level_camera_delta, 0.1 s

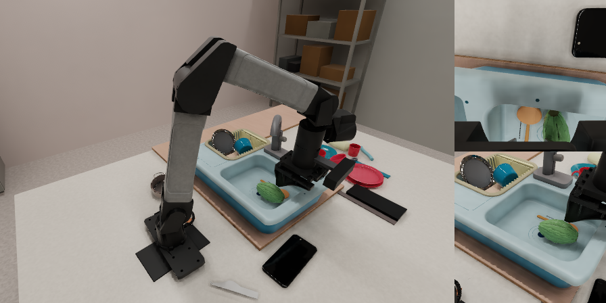R 150 409 537, -1 99 12, -71 8 -70, 37. Camera 508, 0 51 86, 100 0 0

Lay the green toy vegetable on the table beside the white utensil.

R468472478485490502521
